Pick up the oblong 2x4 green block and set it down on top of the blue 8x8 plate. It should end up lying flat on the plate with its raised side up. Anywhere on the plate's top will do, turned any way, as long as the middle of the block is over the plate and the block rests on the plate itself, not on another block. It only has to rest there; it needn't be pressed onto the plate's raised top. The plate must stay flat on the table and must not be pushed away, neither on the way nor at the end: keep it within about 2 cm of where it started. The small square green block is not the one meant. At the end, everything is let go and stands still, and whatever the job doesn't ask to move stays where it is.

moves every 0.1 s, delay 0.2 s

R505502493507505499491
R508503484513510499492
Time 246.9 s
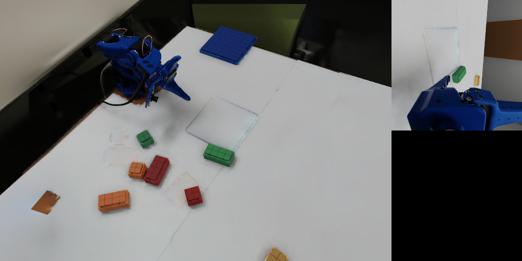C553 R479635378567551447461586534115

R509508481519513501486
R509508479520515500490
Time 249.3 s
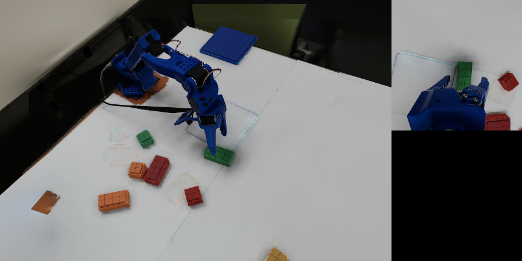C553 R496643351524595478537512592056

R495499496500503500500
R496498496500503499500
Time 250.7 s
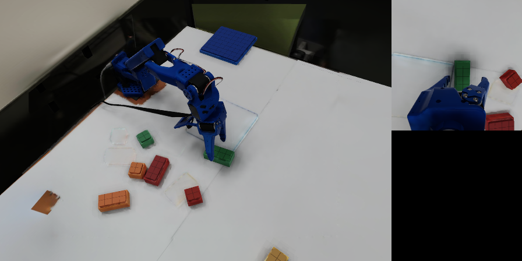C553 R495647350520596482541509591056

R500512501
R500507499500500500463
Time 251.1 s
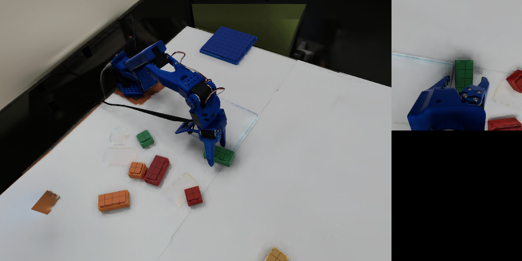C553 R494652350519597483542508591051

R499501497500501500488
R499496499500500500488
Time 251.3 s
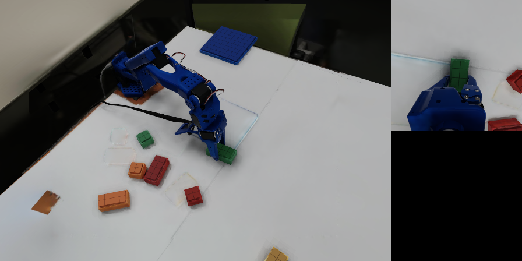C553 R494653349519597482542508590032

R500490500500500500488
R501481504500498500490
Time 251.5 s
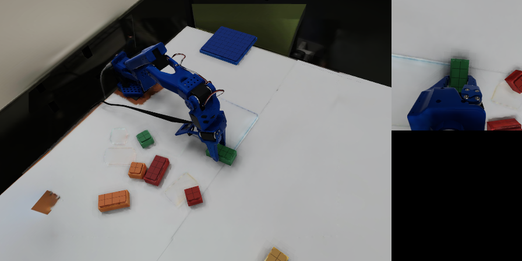C553 R494653349519597482543508590032

R502476508499497499490
R502483506
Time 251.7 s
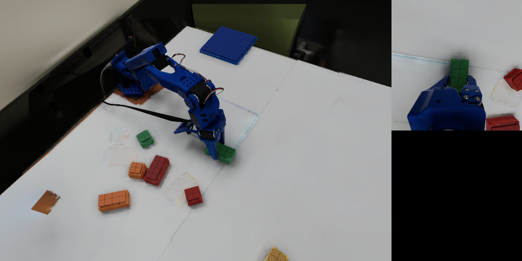C553 R494651349518597483543508590032

R503491502
R502499502
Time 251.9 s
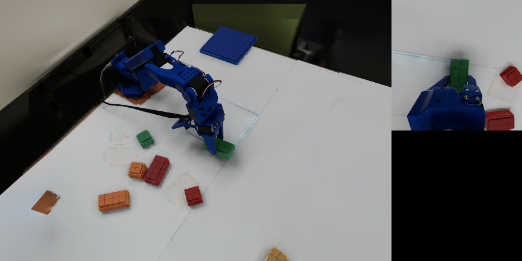C553 R493646349519597482543508590032

R502500502
R502500502
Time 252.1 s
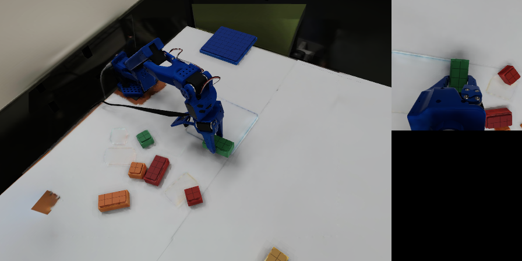C553 R493645350519597482543508590032

R502499501
R502499501
R502500501
R501501501
hold
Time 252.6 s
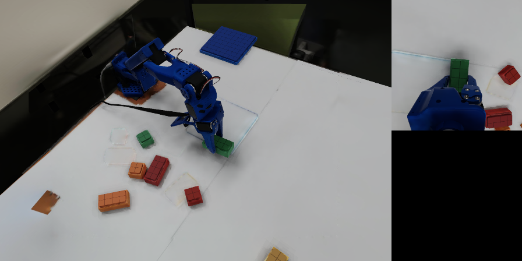C553 R493645350519597482543508590032

hold
hold
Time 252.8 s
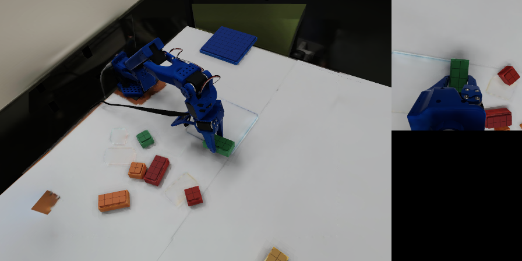C553 R493645350519596482543508590032

hold
R506498513500495500490
R512497526500490500490
R516493532499487499490
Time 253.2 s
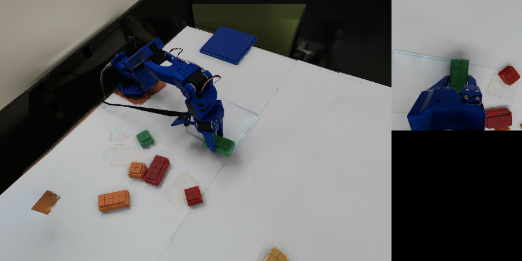C553 R493646352518597484541507591032

R514493532498487498490
R513495531498487498490
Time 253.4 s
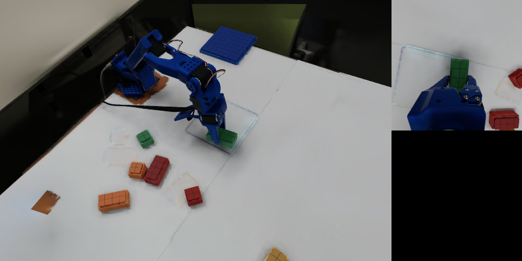C553 R497645359519597486532507595032

R512496532499487499490
R512496533499486499490
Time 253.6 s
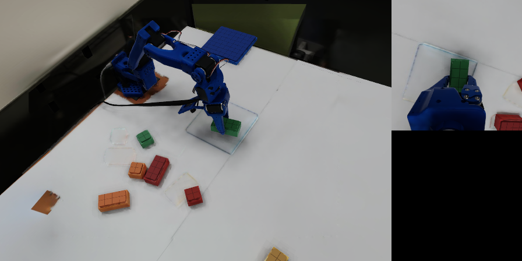C553 R498645364520597487525508596032

R510496530499487498490
R509497530499487498490
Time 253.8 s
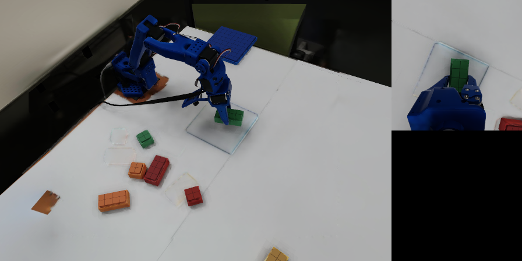C553 R501645370521597489516508598032

R508497533499486499490
R507497530499487498490
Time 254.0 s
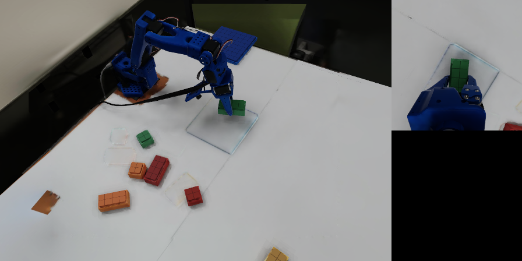C553 R502644377522597491507508599032

R506497529499487498490
R506498533499486499490
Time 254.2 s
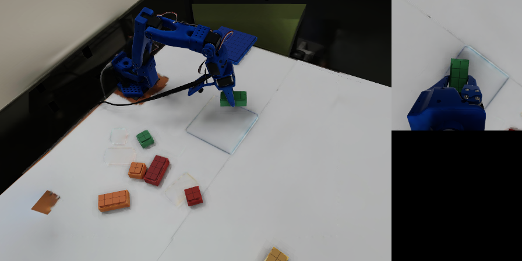C553 R504644383523597493497508600032

R505498529499487499490
R504498528499487498490
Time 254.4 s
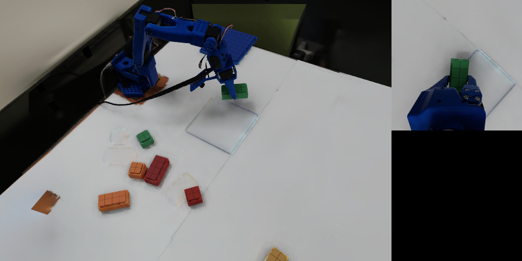C553 R505644391524597495484509598032

R503498532499486498490
R503498528500487499490
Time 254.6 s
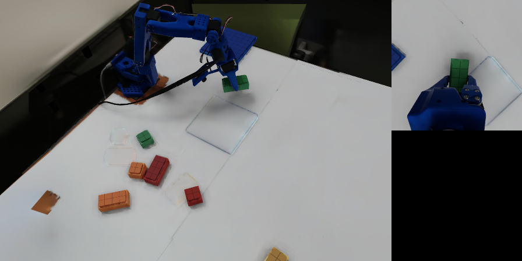C553 R505644396524597497478509597032

R502498528500487499490
R501499533500485499490
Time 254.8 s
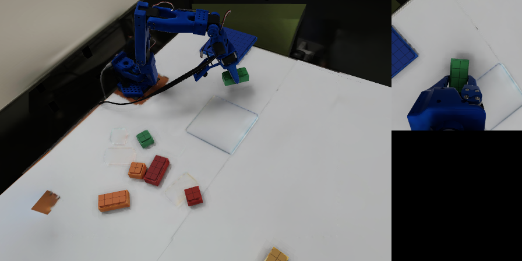C553 R506644402525597499469509595032

R500499528500487499490
R499499528500488499490
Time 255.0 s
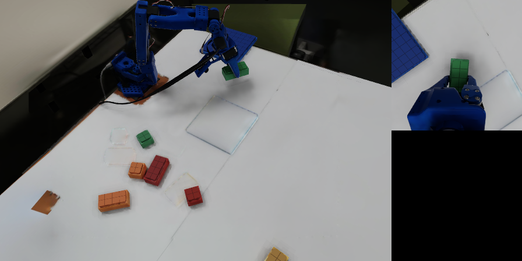C553 R506644408525597501460509591032

R499499533500486499490
R499499529500487498490
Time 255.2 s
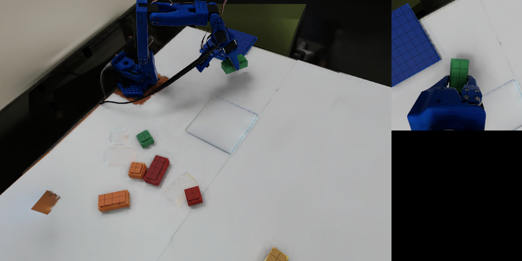C553 R506644415525597503451510586032

R498500528500488499490
R497501532500486499490
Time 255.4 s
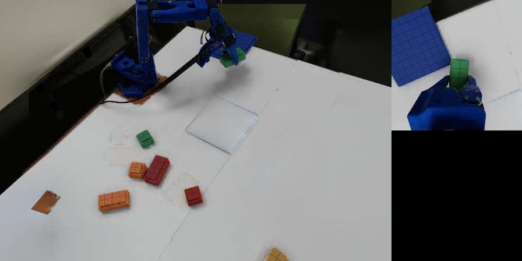C553 R505644421524597506442510581032

R497502529500487500490
R495503528500488500490
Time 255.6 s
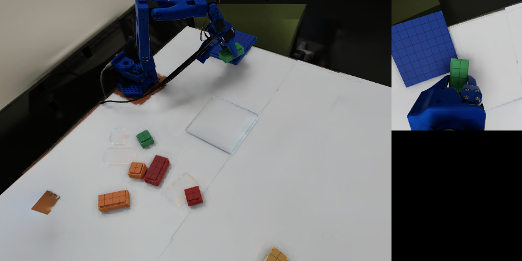C553 R504644428525597508435510575032

R494504532500486500490
R495504523500490500490
